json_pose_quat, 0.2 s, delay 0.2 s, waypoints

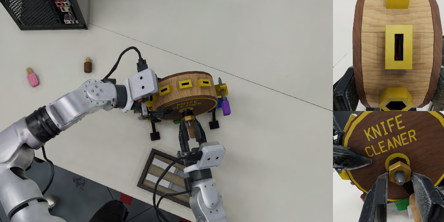R 337 0 129, 84 54 1, 51 -79 -35, 24. L 369 68 155, 47 -72 -51, -84 -54 -1, 62. Camera 105 -38 942, 28 11 -95, 37 -93 0
{"right": {"position": [0.337, 0.000, 0.129], "rotation": [0.318, -0.700, -0.078, -0.635], "gripper": 0.024}, "left": {"position": [0.369, 0.068, 0.155], "rotation": [0.234, 0.762, -0.418, 0.437], "gripper": 0.062}}

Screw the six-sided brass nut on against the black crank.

{"right": {"position": [0.335, 0.001, 0.132], "rotation": [0.497, -0.690, 0.132, -0.509], "gripper": 0.000}, "left": {"position": [0.369, 0.069, 0.155], "rotation": [0.235, 0.762, -0.416, 0.437], "gripper": 0.022}}
